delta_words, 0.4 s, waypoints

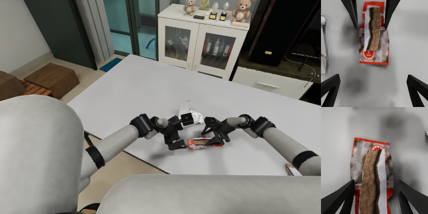R 207 636 389, -66 75 -8, -11 0 99, 56. L 95 595 371, 66 74 7, 11 0 -99, 89. Base. Camera 667, 0 73 68, 100 0 0

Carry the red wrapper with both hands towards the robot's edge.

R right 30 up 23 away 2 tipaway 0 open 18 L right 12 down 5 near 1 tipaway 0 B500500500
